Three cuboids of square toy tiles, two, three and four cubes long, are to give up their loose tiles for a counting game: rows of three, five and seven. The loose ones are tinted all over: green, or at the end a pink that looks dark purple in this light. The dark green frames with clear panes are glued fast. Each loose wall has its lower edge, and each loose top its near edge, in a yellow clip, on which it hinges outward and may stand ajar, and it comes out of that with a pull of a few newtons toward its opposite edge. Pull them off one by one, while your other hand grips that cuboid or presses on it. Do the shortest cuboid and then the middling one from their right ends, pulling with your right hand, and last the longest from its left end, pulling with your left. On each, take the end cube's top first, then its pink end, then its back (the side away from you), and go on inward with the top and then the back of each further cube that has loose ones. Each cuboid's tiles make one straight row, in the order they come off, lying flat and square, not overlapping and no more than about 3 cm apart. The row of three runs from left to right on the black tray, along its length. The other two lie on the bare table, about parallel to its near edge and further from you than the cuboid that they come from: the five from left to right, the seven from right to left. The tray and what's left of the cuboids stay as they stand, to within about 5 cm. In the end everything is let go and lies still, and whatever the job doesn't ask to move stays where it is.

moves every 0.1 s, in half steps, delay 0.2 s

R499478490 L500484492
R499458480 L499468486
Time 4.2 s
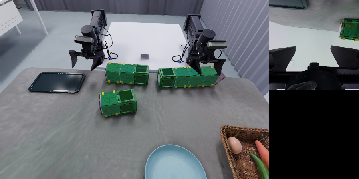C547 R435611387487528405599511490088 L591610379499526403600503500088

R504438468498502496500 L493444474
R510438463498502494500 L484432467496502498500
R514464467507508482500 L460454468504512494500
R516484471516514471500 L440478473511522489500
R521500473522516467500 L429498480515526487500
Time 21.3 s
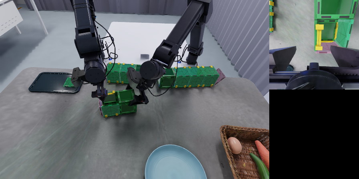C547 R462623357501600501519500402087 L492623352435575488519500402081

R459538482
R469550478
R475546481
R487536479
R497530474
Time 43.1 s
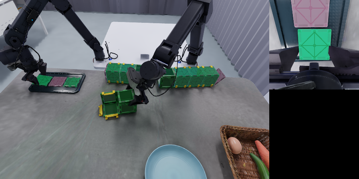C547 R371638394502600497495497400071 L492623352435575488518501402081

R495502512506500502490
R495502510506498502490
R496500506
hold
hold
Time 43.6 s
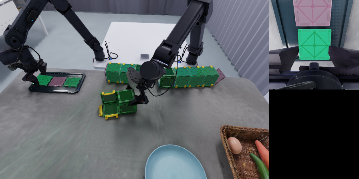C547 R370639395502600499494499400071 L492623352435575488518501402081

hold
hold
R500500500500500500518 L500500500500498500514
R500500500500500500518 L500500500500498500507
R500500500500500500514 L500500500498500500505
hold
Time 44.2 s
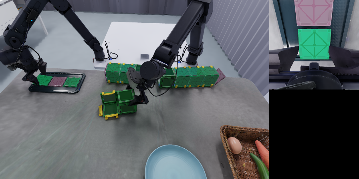C547 R370639396502600500496500400079 L492623352435575488519501402083

L500496498
L500496498
L500496498
R508484502 L502486498
R518466501 L506476500
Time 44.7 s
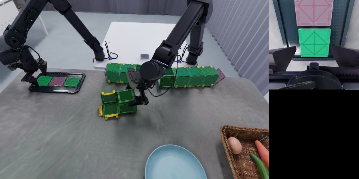C547 R370639396502600500496500400087 L492624352435575488519501402086

R544462502 L508468500
R566470504 L508466498
R578478506 L510468499
R552486503 L510480499
R550484503500506500500 L510482505
R560484505498506500500 L513482513500502500500
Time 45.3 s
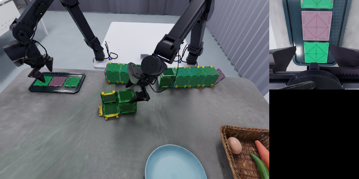C547 R382632397502600500497500400087 L493618353434574488519501402086

R574478504 L515478519
R554484503 L511482515
R556486505 L511488525502506500500
R566484504 L516492539502508500500
R576480504 L519490549502510500500
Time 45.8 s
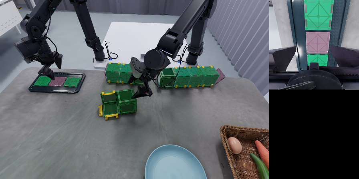C547 R396628398502600500496500400087 L496614355434574488518500402086

R554484505 L512488535500508500500
R554486507502506500500 L512492533500508500500
R563484509500506500500 L516498541500508500500
R575480508 L517498549500508500500
R555486509 L510494534498508502500
